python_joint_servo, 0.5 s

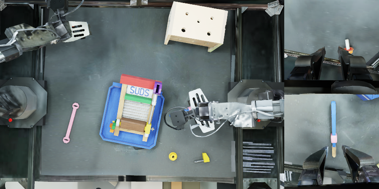R joints 5 -10 46 0 54 -13, -20 -225 68, 0 0 -100, 95 31 0, 32. L joints 42 -2 38 21 37 -72, 273 232 81, 37 -10 -92, -12 98 -15, 26. Camera -4 -1 859, 5 -2 -100, 1 -100 2
right.servo_j([0.086, -0.183, 0.795, 0.007, 0.939, -0.227])
right.gripper.move(0.032)
left.servo_j([0.741, -0.040, 0.656, 0.361, 0.639, -1.249])
left.gripper.move(0.026)

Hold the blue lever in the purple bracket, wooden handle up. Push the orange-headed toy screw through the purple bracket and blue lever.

right.gripper.move(0.031)
left.servo_j([0.772, 0.028, 0.585, 0.395, 0.793, -1.389])
left.gripper.move(0.027)
